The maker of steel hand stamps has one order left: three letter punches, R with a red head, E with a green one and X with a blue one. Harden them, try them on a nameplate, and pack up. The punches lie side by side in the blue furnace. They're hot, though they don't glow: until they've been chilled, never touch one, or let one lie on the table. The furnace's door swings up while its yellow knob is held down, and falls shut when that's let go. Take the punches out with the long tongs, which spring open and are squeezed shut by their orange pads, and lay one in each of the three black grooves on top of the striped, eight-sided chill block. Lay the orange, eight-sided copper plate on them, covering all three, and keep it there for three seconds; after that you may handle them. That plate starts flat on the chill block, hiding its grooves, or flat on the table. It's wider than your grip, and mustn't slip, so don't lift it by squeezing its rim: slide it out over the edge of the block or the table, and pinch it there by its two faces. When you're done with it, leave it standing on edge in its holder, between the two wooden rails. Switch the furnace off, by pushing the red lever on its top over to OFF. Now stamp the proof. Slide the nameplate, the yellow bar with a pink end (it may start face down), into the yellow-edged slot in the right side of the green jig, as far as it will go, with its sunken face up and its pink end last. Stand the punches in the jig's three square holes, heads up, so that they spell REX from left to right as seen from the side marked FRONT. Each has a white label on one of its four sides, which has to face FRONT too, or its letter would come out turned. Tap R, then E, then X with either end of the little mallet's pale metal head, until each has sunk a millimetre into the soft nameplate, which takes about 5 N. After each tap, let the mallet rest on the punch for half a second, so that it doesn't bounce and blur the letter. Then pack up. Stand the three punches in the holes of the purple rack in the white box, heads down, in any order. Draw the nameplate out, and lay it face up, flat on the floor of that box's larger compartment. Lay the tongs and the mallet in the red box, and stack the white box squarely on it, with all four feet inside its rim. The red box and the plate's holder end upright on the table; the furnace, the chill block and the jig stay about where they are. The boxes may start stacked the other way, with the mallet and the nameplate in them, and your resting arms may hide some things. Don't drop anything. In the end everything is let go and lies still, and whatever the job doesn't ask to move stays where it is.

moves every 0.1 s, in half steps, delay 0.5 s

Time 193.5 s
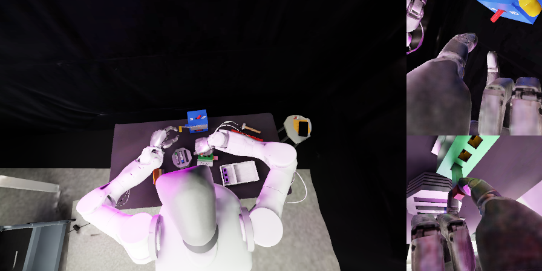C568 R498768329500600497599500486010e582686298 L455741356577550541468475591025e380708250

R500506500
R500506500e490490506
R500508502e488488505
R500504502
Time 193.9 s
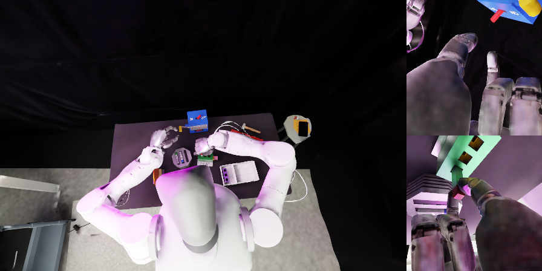C568 R498770329500600497599500487010e581684299 L455741356577550541468475591025e380708250

R500500500500500500514
R500500500500500500514
R500500500500500500510
hold
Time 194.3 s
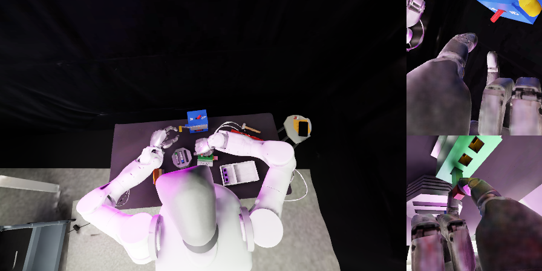C568 R498771329500600497599500486010e580684300 L455741356577550541468475591025e380708250

hold
hold
hold
hold
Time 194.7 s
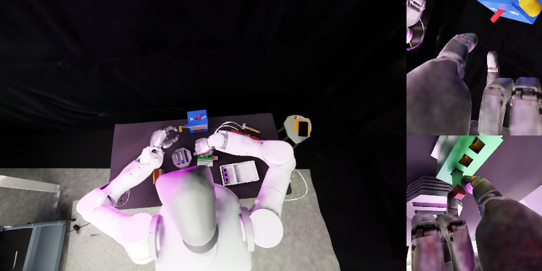C568 R498771329500600497599500487018e579683300 L455741356577550541468475591025e380708250

hold
hold
hold
R500464500
R502426500
R501448504
R501488502
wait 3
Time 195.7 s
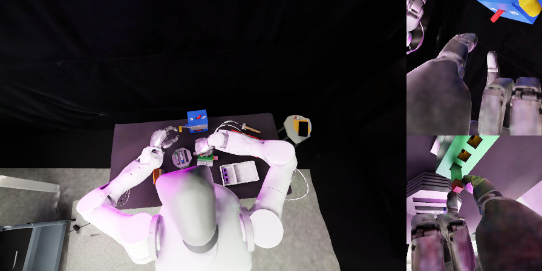C568 R498766329500600497599500487019e580681300 L455741356577550541468475591025e380708250

L511502498501506504500e503498505
L537508492509520514500e506496520
L566520481516540528500e514490536
L584536465521558542500e519482552
L583554452524572553500e525472561
L561576443522580563500e529462567
